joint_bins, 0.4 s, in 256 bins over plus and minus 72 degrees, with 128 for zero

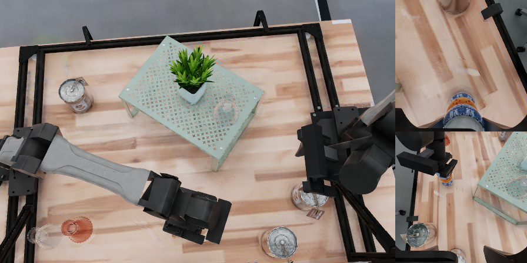R joints 44 61 61 -59 28 39, -118 -257 250, 3 65 -76, 100 -5 -1, 74. L joints -24 131 115 -55 0 1, -180 14 91, -13 -30 -95, -92 38 1, 60. Camera -267 -17 993, 32 -2 -95, -5 -100 0

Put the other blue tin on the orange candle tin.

128 128 128 128 128 128 255 128 128 128 128 128 128 186
